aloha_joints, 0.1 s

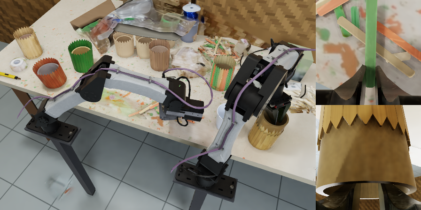R joints -22 104 85 -77 14 -62, 245 -485 136, -19 -18 -96, 65 -76 2, 19. L joints -75 142 123 -80 -42 -103, 200 -105 52, 62 28 -74, 41 -91 0, 10. Camera -362 -270 852, 58 21 -79, 34 -94 0
[-1.316, 2.470, 2.149, -1.402, -0.728, -1.794, 0.11, -0.385, 1.813, 1.476, -1.345, 0.242, -1.076, 0.22]

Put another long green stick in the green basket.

[-1.249, 2.267, 2.003, -1.339, -0.677, -1.761, 0.00, -0.383, 1.827, 1.484, -1.373, 0.240, -1.075, 0.27]
